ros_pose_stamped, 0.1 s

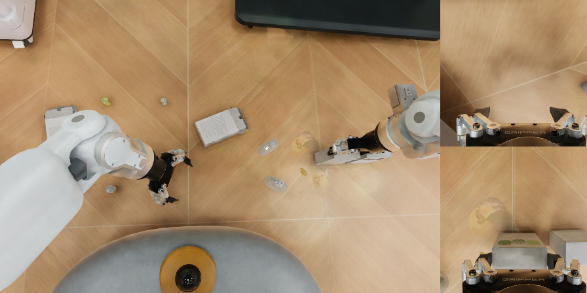R 430 -418 98, 0 0 -100, -2 -100 0, 74. L 369 6 70, -16 -45 -88, 92 -40 4, 89. Camera 306 -3 776, 21 -12 -97, -5 -99 11
right_pose: {position: {x: 0.4305, y: -0.4184, z: 0.0980}, orientation: {x: -1.000, y: 0.010, z: 0.001, w: 0.002}}
right_gripper: {position: 0.0741}
left_pose: {position: {x: 0.3689, y: 0.0061, z: 0.0698}, orientation: {x: 0.813, y: 0.527, z: -0.195, w: 0.151}}
left_gripper: {position: 0.0893}

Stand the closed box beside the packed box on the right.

right_pose: {position: {x: 0.4307, y: -0.4196, z: 0.0894}, orientation: {x: -1.000, y: 0.008, z: 0.001, w: 0.000}}
right_gripper: {position: 0.0694}
left_pose: {position: {x: 0.3679, y: 0.0017, z: 0.0684}, orientation: {x: 0.802, y: 0.539, z: -0.207, w: 0.151}}
left_gripper: {position: 0.0896}
